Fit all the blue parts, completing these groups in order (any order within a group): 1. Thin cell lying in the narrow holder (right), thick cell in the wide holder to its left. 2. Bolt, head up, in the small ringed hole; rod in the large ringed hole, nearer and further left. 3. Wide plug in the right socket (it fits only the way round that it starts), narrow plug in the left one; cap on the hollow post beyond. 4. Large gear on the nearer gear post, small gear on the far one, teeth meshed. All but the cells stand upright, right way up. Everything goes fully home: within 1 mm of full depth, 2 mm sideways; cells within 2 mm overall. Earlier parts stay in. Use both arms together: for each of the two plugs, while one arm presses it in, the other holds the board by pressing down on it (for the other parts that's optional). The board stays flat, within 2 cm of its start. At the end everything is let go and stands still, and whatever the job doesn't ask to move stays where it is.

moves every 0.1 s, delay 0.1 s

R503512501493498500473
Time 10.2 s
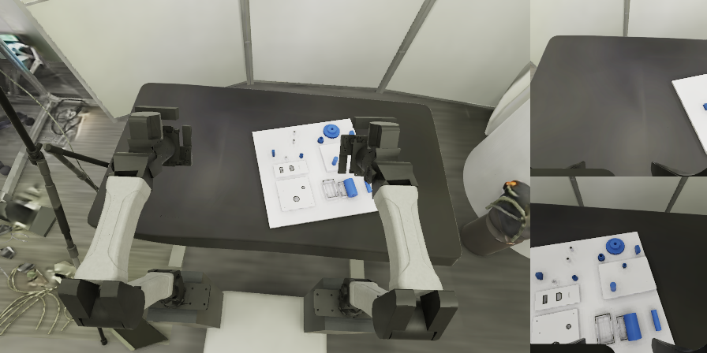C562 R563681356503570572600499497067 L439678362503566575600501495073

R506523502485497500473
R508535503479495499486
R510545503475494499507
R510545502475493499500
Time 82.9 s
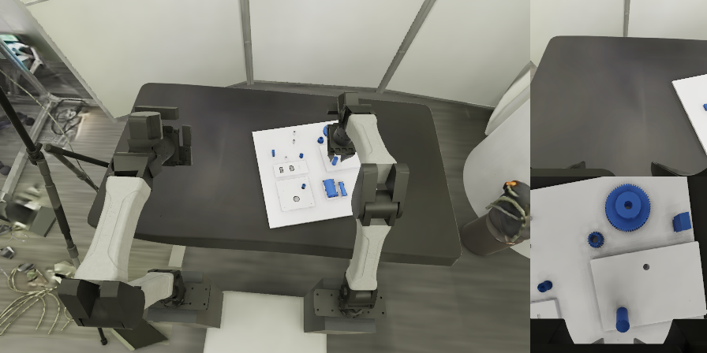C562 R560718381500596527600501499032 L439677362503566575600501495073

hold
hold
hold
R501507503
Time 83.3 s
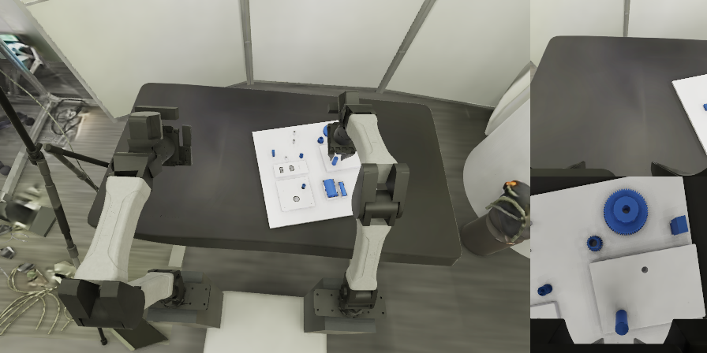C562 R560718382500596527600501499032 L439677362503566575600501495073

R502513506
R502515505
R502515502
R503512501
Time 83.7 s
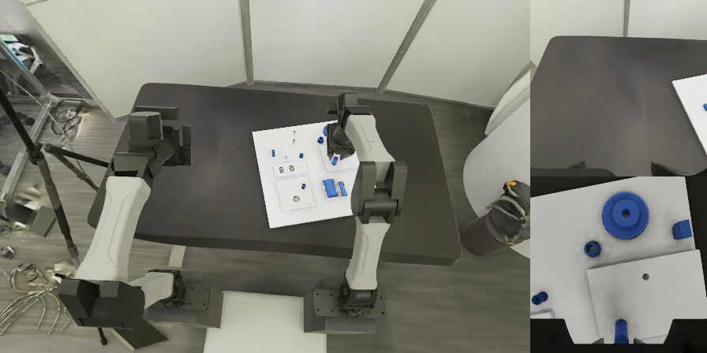C562 R560722384500596528600500498032 L439677362503566575600501495073

R502511500
R502510497
R501512495
R501513495
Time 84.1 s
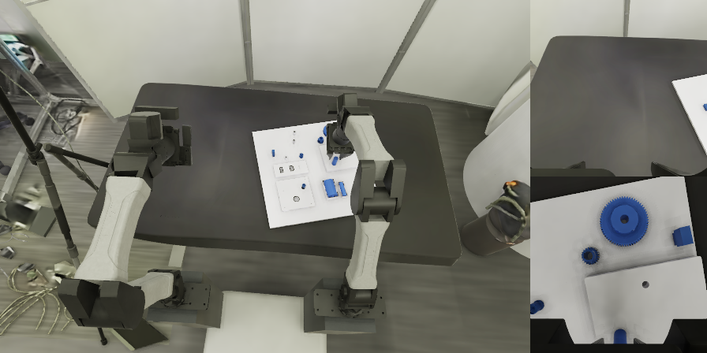C562 R560723386500595530600500498032 L439677362503566575600501495073

R501515494497500500500
R501516492496500500500
R501514490496500500500
R501513489496500500500
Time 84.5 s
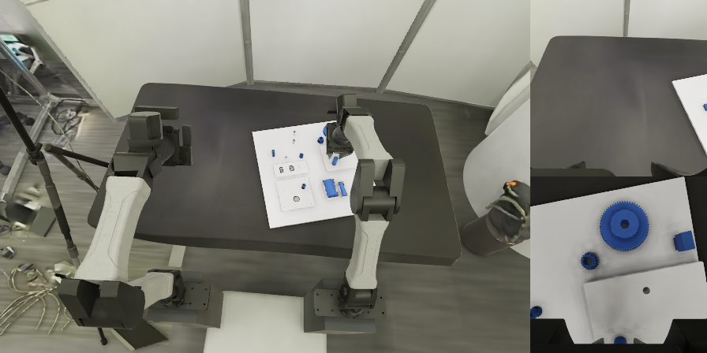C562 R560724387500595531600500498032 L439677362503566575600501495073

R501512489496500500500
R501511488495500500500
R501510488495500500500
R501510489496500500500
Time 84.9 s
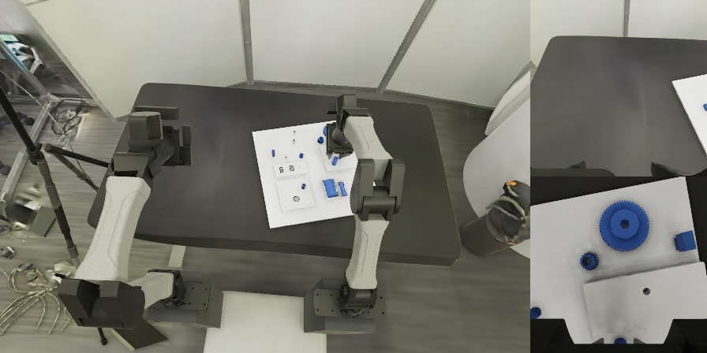C562 R560725387500595530600500498032 L439677362503566575600501495073

R501509490496500500500
R501505494
R500501498
hold
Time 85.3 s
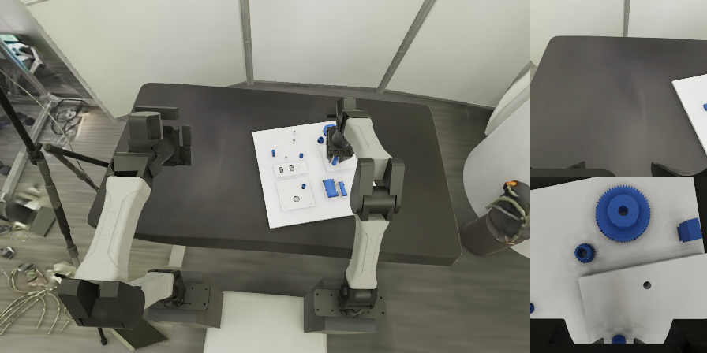C562 R561727385500596528600500498032 L439677362503566575600501495073

hold
R500500499500500500468
R500500499500500500468
R500499499500500500483
R500499499500500500488
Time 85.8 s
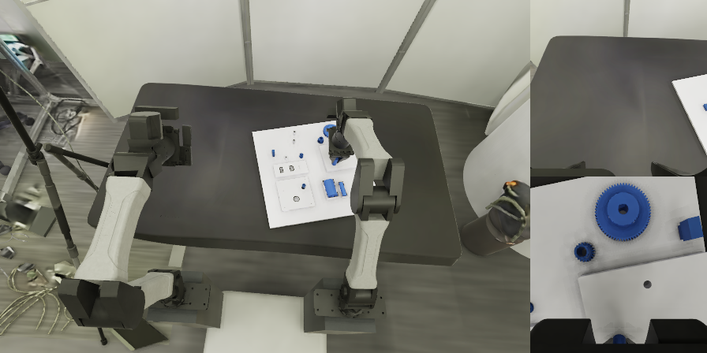C562 R561727385500596527600500498012 L439677362503566575600501495073

R500499500500500500488
R500499500500500500488
R500494500
R500489500
R500484501
R500478502
R499469502
R499461502
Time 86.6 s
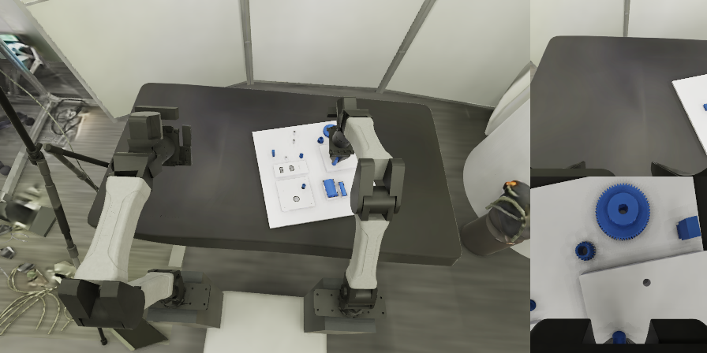C562 R561725384500597526600501498012 L439677362503566575600501495073

R492463497502499499490
R486467497505498499490
R477463494506493500490
R469458486505487500490
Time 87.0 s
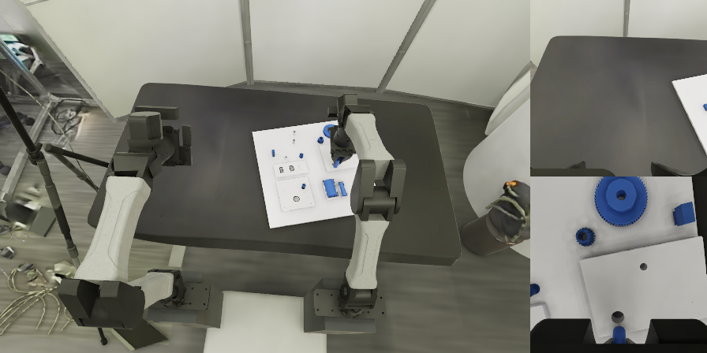C562 R560720380501598520600499498012 L439677362503566575600501495073

R462464479504485500490
R460474476503485501490
R460482473502486501490
R471485481503490501490
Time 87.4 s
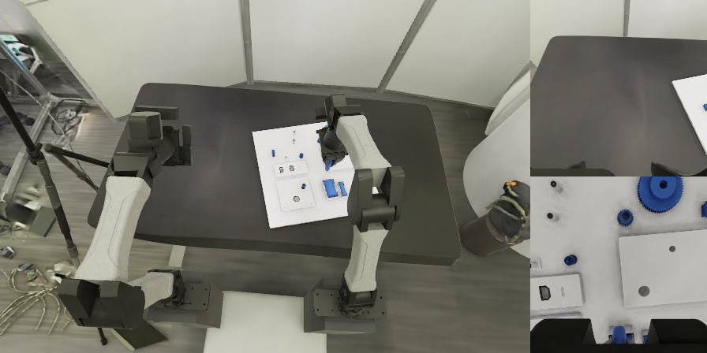C562 R548715369499598518599499513012 L439677362503566575600501495073

R470485482503490501490
R468484482504490502490
R462483478504488502490
R469483485505490502490
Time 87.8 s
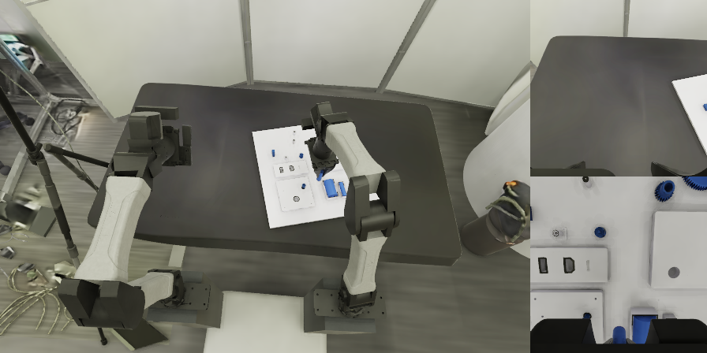C562 R542715362498599515598499521012 L439677362503566575600501495073

R469486485505491502490
R468489482504491502490
R465491479503490502490
R472489488504492503490
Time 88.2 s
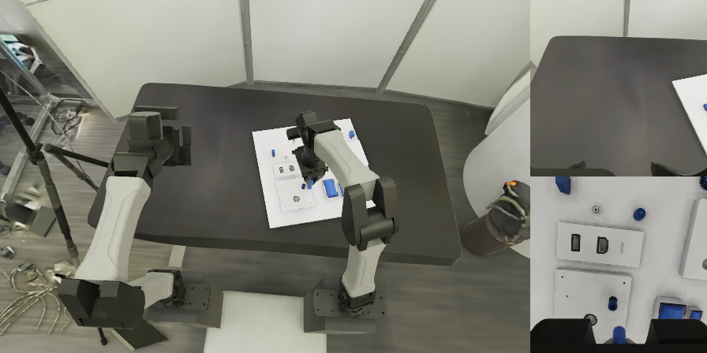C562 R533716354497599512595499531012 L439677362503566575600501495073

R480495494505495503490
R485500497505497503490
R487503496504497503490
R485502496504497503490
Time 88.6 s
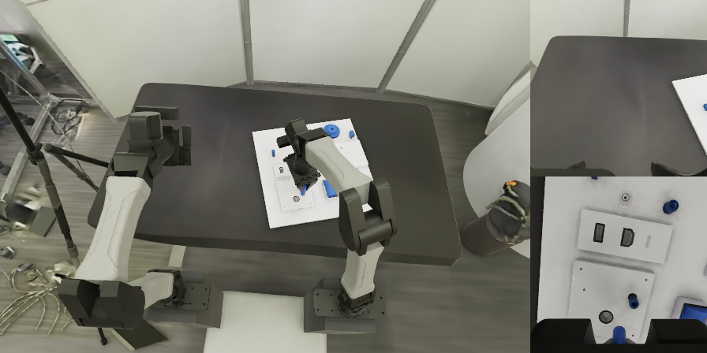C562 R530719352496599512594499535012 L439677362503566575600501495073

R486497498504497503490
R488496500504498503490
R489496502505498503490
R489497502505499503490
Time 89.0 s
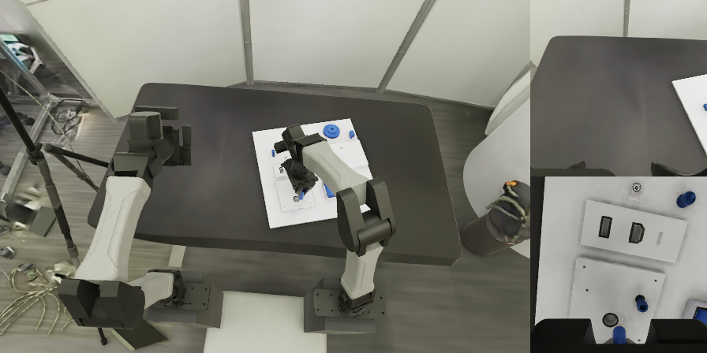C562 R529722351496599513593499536012 L439677362503566575600501495073

R489497501504498503490
R489497502504498503490
R489497502504498503490
R489495502504498503490
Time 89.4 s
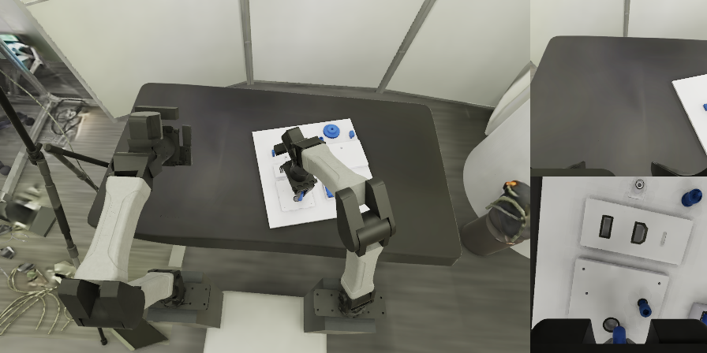C562 R529725350496599513593499536012 L439677362503566575600501495073

R490493502503499503490
R490492503503499503490
R490492503504499503490
R490492503504499503490
R490492503504499503490
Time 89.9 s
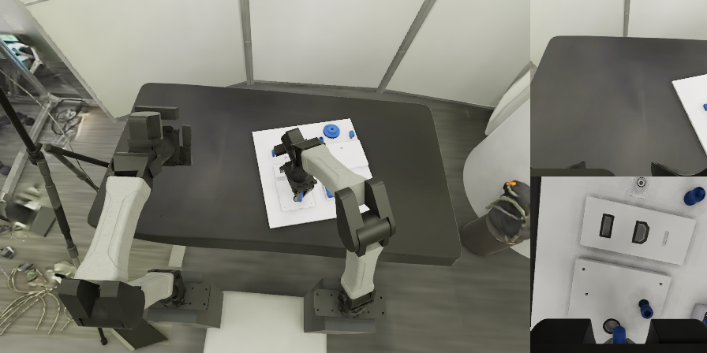C562 R528725350496599513593499536012 L439677362503566575600501495073

R492492502503499502490
R494492502503499502490
R497493502
R498495502
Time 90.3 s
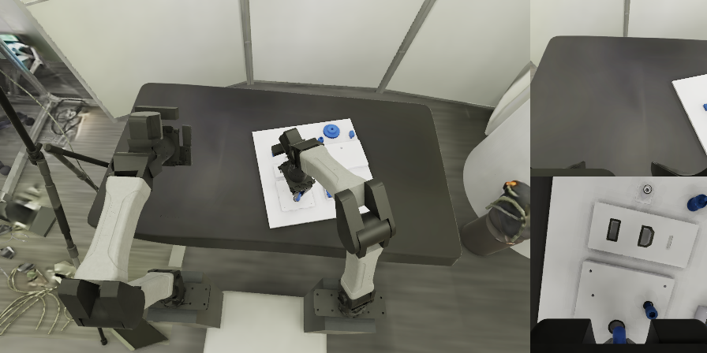C562 R527723351495599516593499537012 L439677362503566575600501495073

R499498501
hold
hold
R499500500498500500490
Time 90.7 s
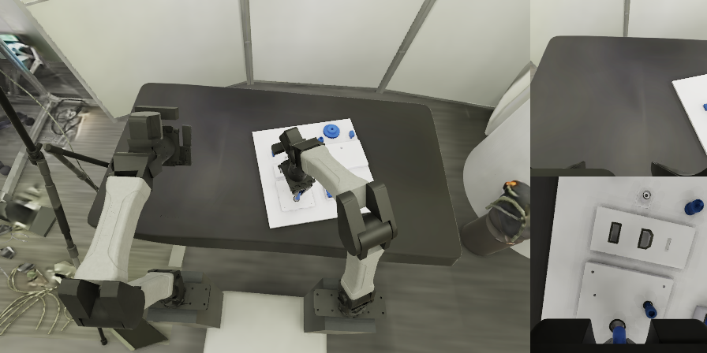C562 R527723351494598516593500537012 L439677362503566575600501495073

R499501500497500499490
R499500500496500498490
R498500502495500498490
R497502504495500498490
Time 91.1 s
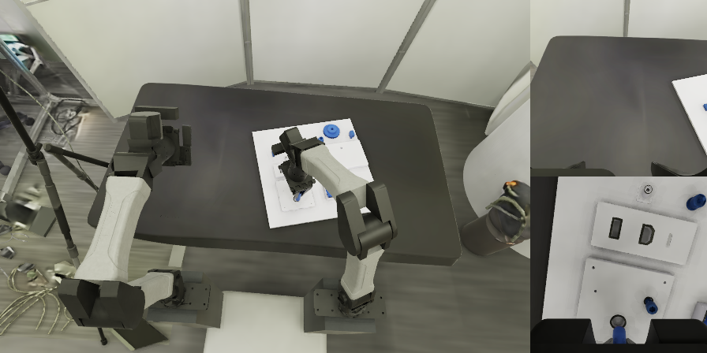C562 R527721350494599514593500537012 L439677362503566575600501495073

R498505504494500498490
R498507502493500498490
R498506502493500498490
R498506503495500498490
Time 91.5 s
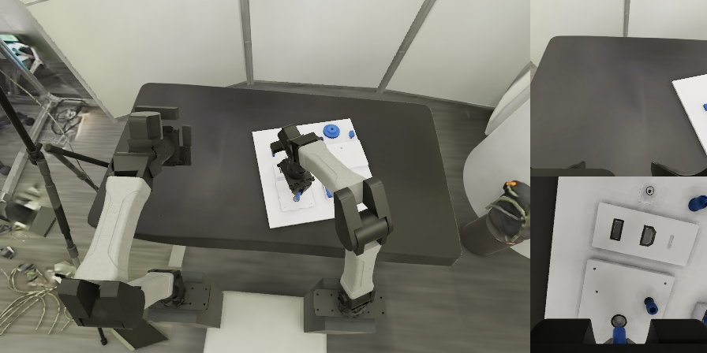C562 R526721350496600509593500537012 L439677362503566575600501495073

R498505503497500499490
R499505503
R499505502
R499505502
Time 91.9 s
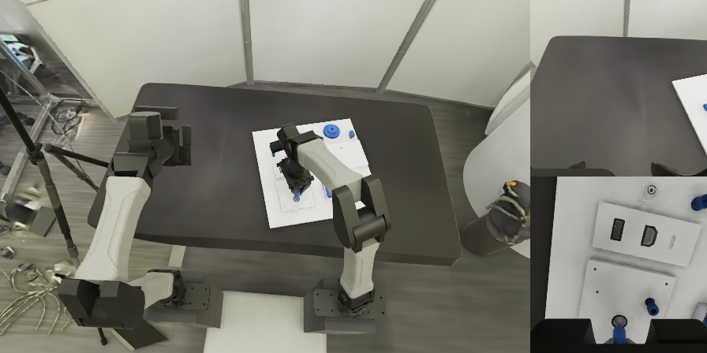C562 R526722351496600508593501537012 L439677362503566575600501495073

R499505502
R500503501
hold
hold
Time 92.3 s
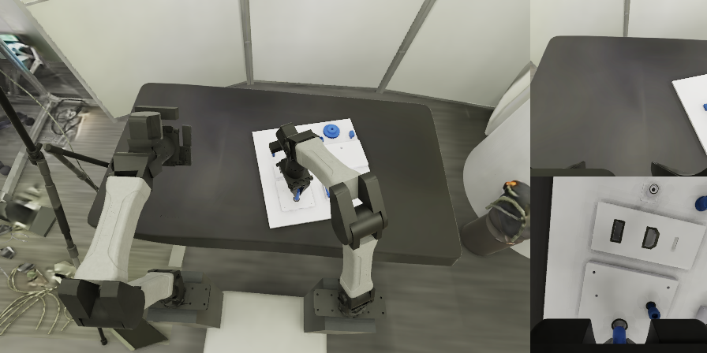C562 R526723351497600507593501537012 L439677362503566575600501495073

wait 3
R501503499499500499490
R502505499497501498490
R502506499
R501506500
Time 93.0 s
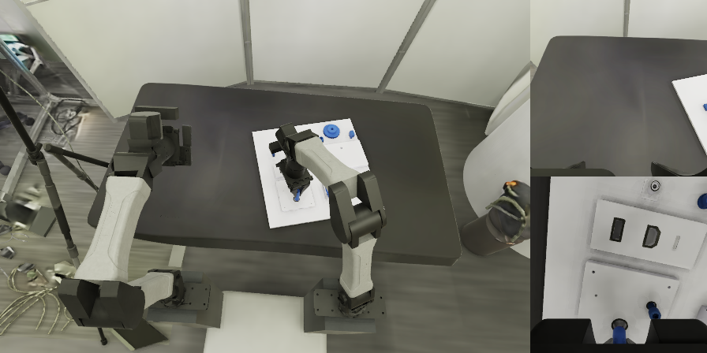C562 R526724350498600504593501537012 L439677362503566575600501495073

R501505501
R501505501
R501505501
R501504501
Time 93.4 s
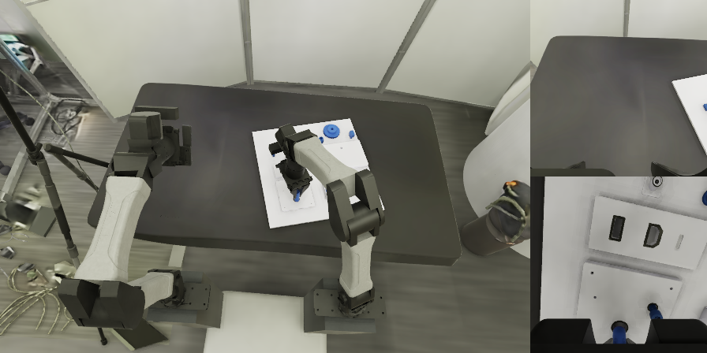C562 R526725350498600503593501537012 L439677362503566575600501495073

R501503502
R500503503
R500503504
R500503505
R500503504
R500503503
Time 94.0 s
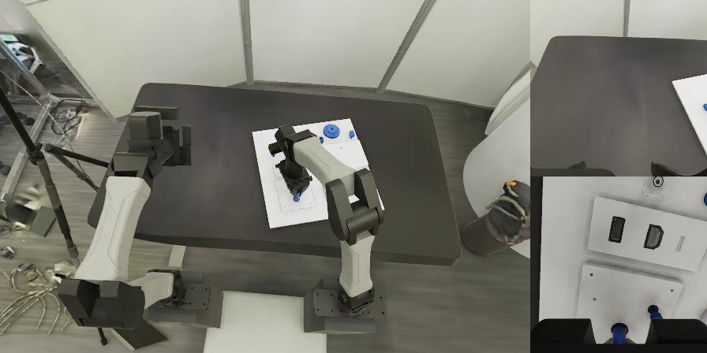C562 R526725351498600503593500537012 L439677362503566575600501495073

R500502502
R500502502
R500502502
R500502502
R501502501
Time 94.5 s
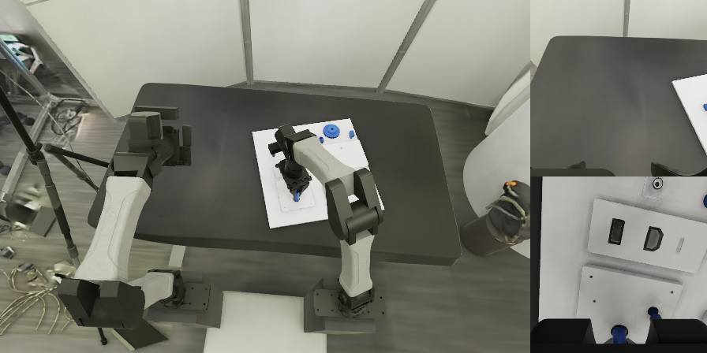C562 R526726351498600503593500537012 L439677362503566575600501495073

hold
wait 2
R501500500502500501490
R501501499503499501490
R501502498504499502490
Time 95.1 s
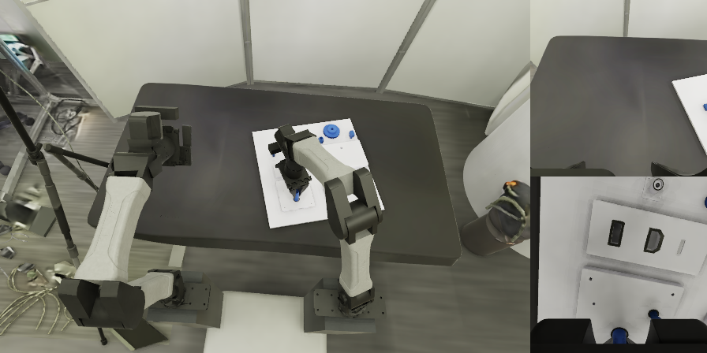C562 R526727351498600503593500537012 L439677362503566575600501495073

R502500498506499502490
R502500498506500502490
R502501498505500502490
R502501498503499501490
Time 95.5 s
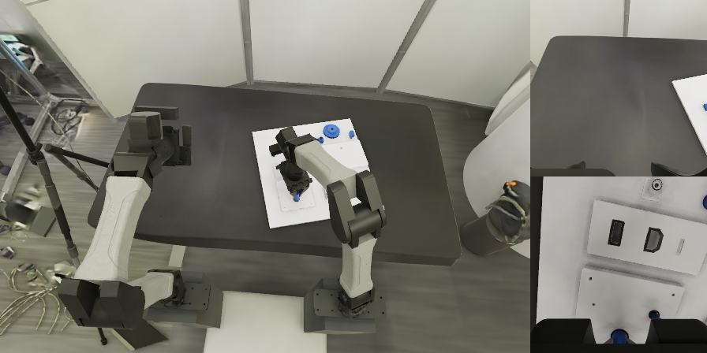C562 R526727351496600509593500537012 L439677362503566575600501495073

R502501498
R502500498502499500516
R501500498502500501516
R501500498502500501515
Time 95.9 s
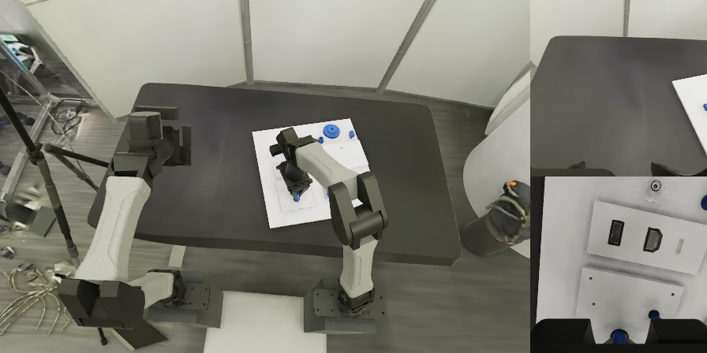C562 R525728352495599512593500537030 L439677362503566575600501495073

R503496494
R502488497502500500500
R501482499504500501500
R501480499505500502500 L512507494500500500460
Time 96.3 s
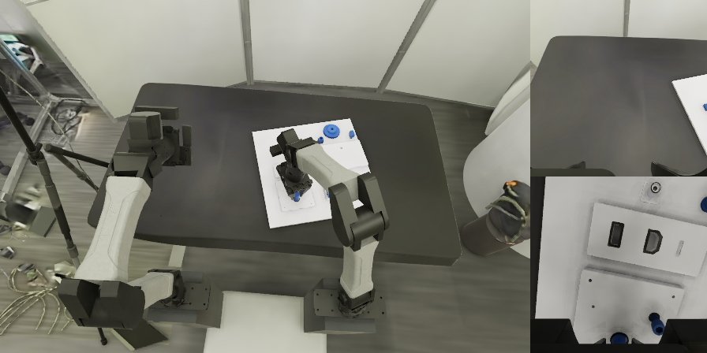C562 R526726352494599513593500537028 L439677362503566575600501495073

R501481497504500502500 L524514489499500500460
R502485496 L527517486499500500460
R502486496502500501500 L528517484499498500479
R502485497 L528517483500497500500
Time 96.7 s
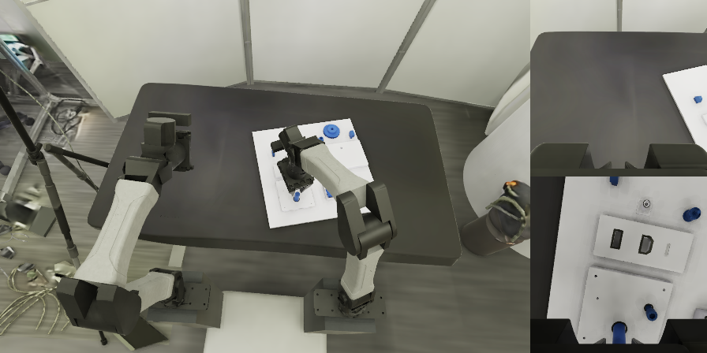C562 R526721352492598518593500537028 L448682359505567574600501492015

R501482498 L531519482500497499500
R501486499501500500500 L520515486500496499500
R501483506503500501500 L520515487500495500500
R502478510504500501500 L524515486500495500500
